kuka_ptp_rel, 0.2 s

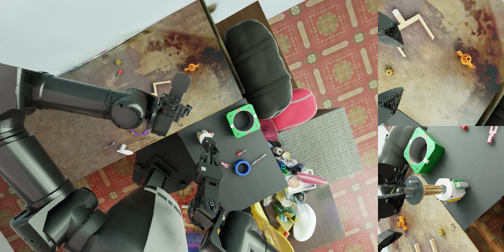R joints 61 -146 -72 -135 22 -5 67, 364 18 223, 46 21 -86, -40 92 1, 9. L joints -118 64 -123 -127 162 7 71, 412 228 144, 27 8 -96, 26 -96 0, 72. Camera 416 173 819, -8 -7 -99, 66 -75 0

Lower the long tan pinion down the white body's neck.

R: PTP_REL {A1 0.29, A2 -0.19, A3 0.30, A4 0.06, A5 0.49, A6 0.25, A7 -0.02}
R: GRIP(0.0)
L: GRIP(71.6)
